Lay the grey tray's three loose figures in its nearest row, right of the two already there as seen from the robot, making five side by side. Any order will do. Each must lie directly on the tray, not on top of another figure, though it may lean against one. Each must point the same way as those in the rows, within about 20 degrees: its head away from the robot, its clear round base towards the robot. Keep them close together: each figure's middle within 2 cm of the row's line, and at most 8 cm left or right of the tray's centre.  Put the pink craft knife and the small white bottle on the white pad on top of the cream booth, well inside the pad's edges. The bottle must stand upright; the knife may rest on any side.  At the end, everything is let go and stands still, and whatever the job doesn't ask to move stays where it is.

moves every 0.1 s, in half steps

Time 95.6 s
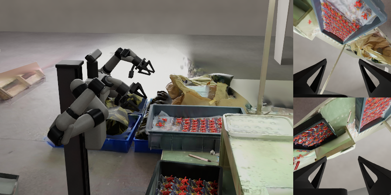C520 R496648637578562493538461584089e400675610 L509646764578562493474542587089e420675807

B505502499
B510503500
B514505500
B518506499
B519506499
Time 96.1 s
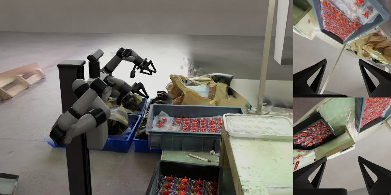C520 R499648637578562493538461584089e403675611 L512646765578562493474542587089e423675808

B519506500
B519506500
B519506500
B519506500
B519506500
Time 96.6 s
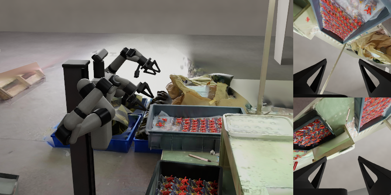C520 R505648638578562493538461584089e409675612 L518646766578562493474542587089e429675809

B518507500
B518507500
B518507500
B519506500
B519506500
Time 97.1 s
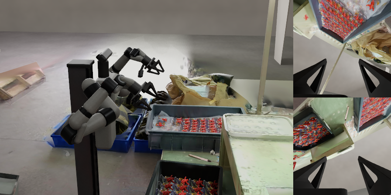C520 R511648640578562493538461584089e415675614 L524646768578562493474542587089e435675811

B519506500
B519506500
B519507500
B519507500
B519507500
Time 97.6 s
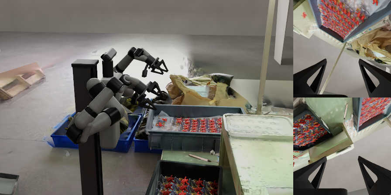C520 R517648641578562493538461584089e421675615 L530646769578562493474542587089e441675812

B519506500
B519506500
B518506500
B518506500
B518506500
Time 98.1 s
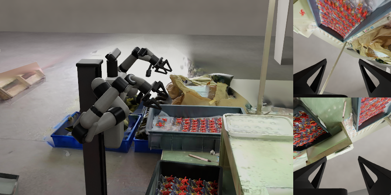C520 R523648643578562493538461584089e427675616 L536646770578562493474542587089e447675813

B519506500
B519507500
B519507500
B519507500
B519506500
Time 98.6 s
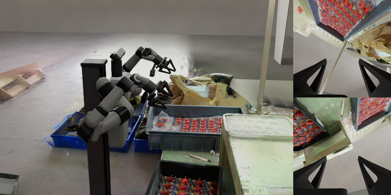C520 R529648644578562493538461584089e433675618 L542646772578562493474542587089e452675815

B519506500
B519506500
B519506500
B518507500
B518507500
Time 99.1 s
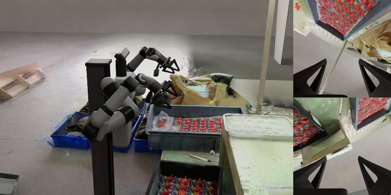C520 R534648645578562493538461584089e438675619 L547646773578562493474542587089e458675816

B518507500
B519506500
B519506500
B519506500
B519506500
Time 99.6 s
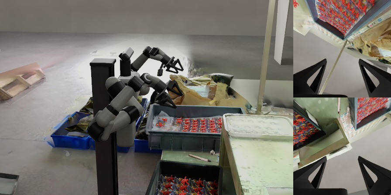C520 R541648647578562493538461584089e445675621 L554646775578562493474542587089e464675817

B519506500
B519506500
B519507500
B519507500
B518507500
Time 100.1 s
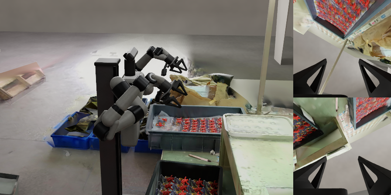C520 R547648648578562493538461584089e450675622 L560646776578562493474542587089e470675819

B518506500
B518506500
B519506500
B514505500
B510504500
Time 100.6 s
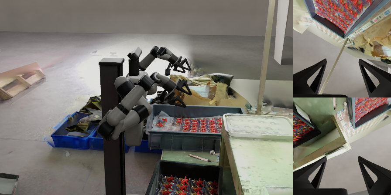C520 R552648649578562493538461584089e456675623 L565646777578562493474542587089e475675820

B505502500
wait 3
Le500500500
L504498502e502500500
L508496501498502498500e506500501
L512496503e508502501
L517492504497502494500e512504501
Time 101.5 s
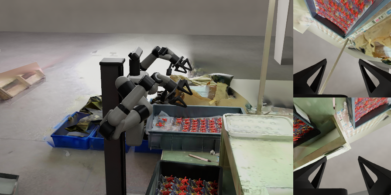C520 R553648650578562493538461584089e457675623 L567646777578562491475544586089e478676821

L520490504497502494500e514504503
L522488504495504492500e516504502
L526486503495504492500e520504502
L528486503495504492500e522504504
L530484501495506490500e526504503
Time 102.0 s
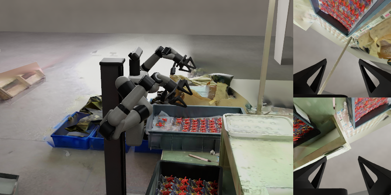C520 R553648650578562493538461584089e457675623 L574644778581557485480549585089e483676821

L532484499495508490500e528504503
L536482496495508490500e530502503
L537480492495510488500e534500503
L537478490495512488500e536502502
L537478486495512488500e540500502
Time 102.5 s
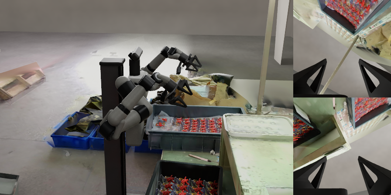C520 R553648650578562493538461584089e457675623 L584642776583550475492555583089e491677822

L538474480495514488500e542498502
L538474474497516486500e544496502
L537474466497516486500e546494499
L534472460497518488500e548492499
L531472453499522488500e550488499
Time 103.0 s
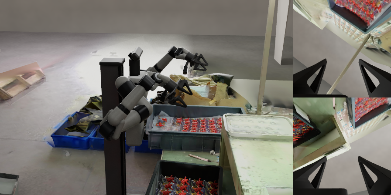C520 R553648650578562493538461584089e457675623 L593638769582543463506558581089e500676822

L529470447499522486500e550486497
L524470439499524486500e550484495
L519470432501526486500e552480493
L513472424503528486500e554474493
L506472419505528487500e551472491
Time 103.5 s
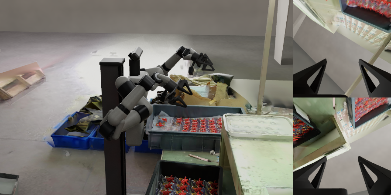C520 R553648650578562493538461584089e457675623 L600634753575535445529558576089e513672821

L497476412507530487500e553468489
L489476407509532485500e551464487
L480480401511534487500e549462485
L472486398513536487500e549458483
L462490399513536487500e544454482
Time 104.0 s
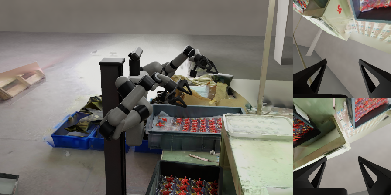C520 R553648650578562493538461584089e457675623 L596632727557535426557548567089e526663817

L454498402515536488500e540454480
L444506403517538488500e538450478
L436512406519538486500e534446477
L429522413523538488500e530444475
L422530419525540489500e527442473
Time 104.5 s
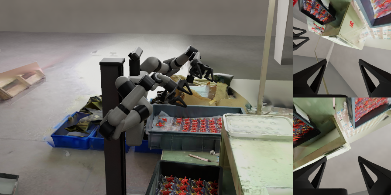C520 R553648650578562493538461584089e457675623 L581639703533545417580533550089e534651812

L419536430525538489500e524442474
L418546442527536489500e518442474
L417558454531536489500e513442473
L416564466531536491500e509442473
L417566478533534491500e505442473
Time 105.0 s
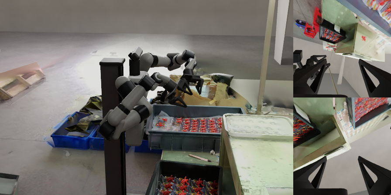C520 R553648650578562493538461584089e457675623 L560655691510565424594519529089e538637805

L421572494535532490500e501442474
L424574505535532492500e497442474
L432576521536530494500e493444475
L437576532537526492500e489446475
L446574544537524492500e487448475
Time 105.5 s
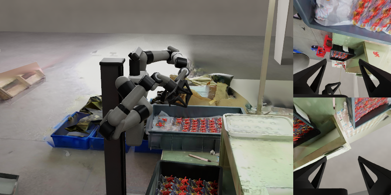C520 R553648650578562493538461584089e457675623 L542676695496585448599510508089e537624799

L449572553538524494500e486450475
L458568562538522494500e482452478
L463562570538518494500e480454478
L469554575538516494500e478456480
L474548579536514496500e478460480
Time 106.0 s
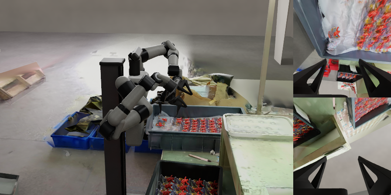C520 R553648650578562493538461584089e457675623 L531693713491597479600508495089e532614794

L480542582536514496500e478462482
L484536584534512497500e476464482
L488530582532510495500e476466484
L492524581532506495500e476470484
L492518577530506497500e478472484
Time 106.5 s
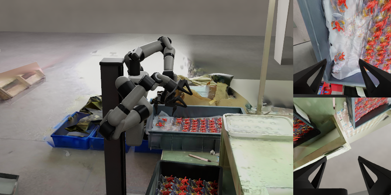C520 R553648650578562493538461584089e457675623 L526703734491599508599510489089e526606791

L495512573526506497500e479476488
L497508569524504496500e479478490
L498504562522502496500e481480490
L496502557520502498500e483482490
L499500548518502498500e487486489
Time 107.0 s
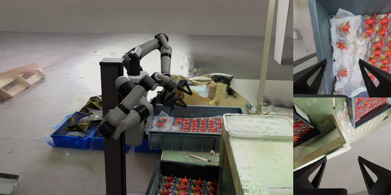C520 R553648650578562493538461584089e457675623 L525705749492596526599511489089e522602789

L500500540516502496500e489488491
L501498532512502497500e491490493
L502498524508502497500e491492495
L501498514e496494496
L503498506e500498498
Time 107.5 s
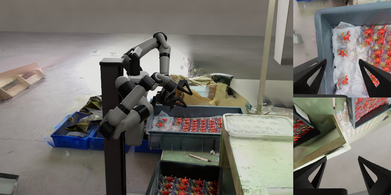C520 R553648650578562493538461584089e457675623 L524705756493594534599511490089e520600788

L502498500
L500500500
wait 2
L497528510500500500495
L494556521500500500495
L490550519500498502492
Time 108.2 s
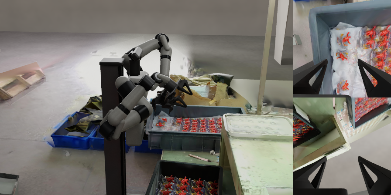C520 R553648650578562493538461584089e457675623 L524710758495594535599509489084e522602788

L491548515500500502492
L494552517500500500492
L488550519500500504492e533542513
L491540513498500502492e528540515
L497536512498500500492
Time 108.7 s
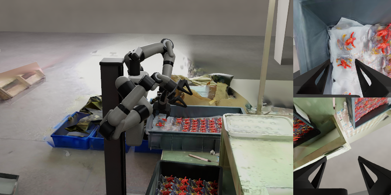C520 R553648650578562493538461584089e457675623 L522721762494594535599511489067e530610789

L501532512500498500492
L499526508500500500492
L499522506500500500492
L497518506500500500492e509524513
L500512504500500500492e506522516
